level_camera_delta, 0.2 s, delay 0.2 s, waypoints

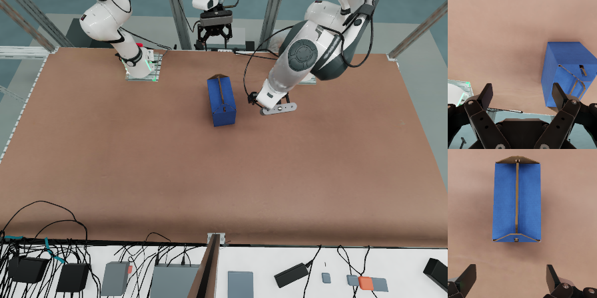R -34 624 705, 4 97 -25, -99 0 -16, 88. L 174 651 438, -4 96 27, -99 1 -17, 88. Camera 932, 1 95 32, 100 -1 0

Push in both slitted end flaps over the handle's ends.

R501500499500499500500 L501496495498501501501
